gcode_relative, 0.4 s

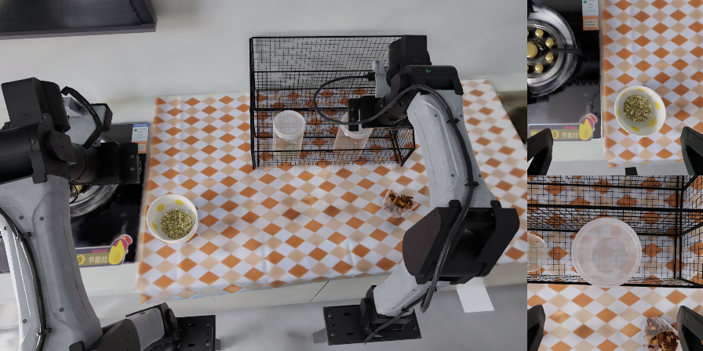R 401 -258 223, 41 0 -91, -3 -100 -1, 98. L 272 280 302, 45 1 -89, 0 -100 -1, 98. Camera -46 19 827, 47 -3 -88, -7 -100 0

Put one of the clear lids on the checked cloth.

T1 G91 G1 X20.0 Y3.9 Z-12.2 A-0.2 B0.8 C-0.2 S98.2
